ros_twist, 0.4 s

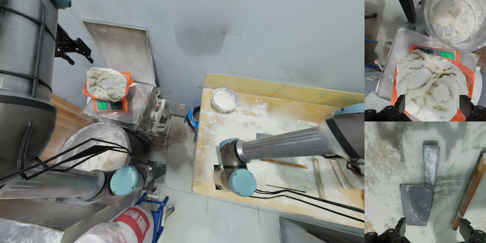R 196 -758 119, 7 57 -82, -99 12 1, 87. L 538 530 388, 3 2 -100, -16 99 1, 87. Camera 70 14 754, 39 1 -92, 2 -100 0

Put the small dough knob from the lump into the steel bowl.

right_twist: {linear: {x: 0.000, y: 0.000, z: 0.000}, angular: {x: 0.00, y: 0.00, z: 0.00}}
right_gripper: {position: 0.088}
left_twist: {linear: {x: -0.002, y: 0.000, z: -0.001}, angular: {x: 0.01, y: -0.01, z: -0.01}}
left_gripper: {position: 0.088}
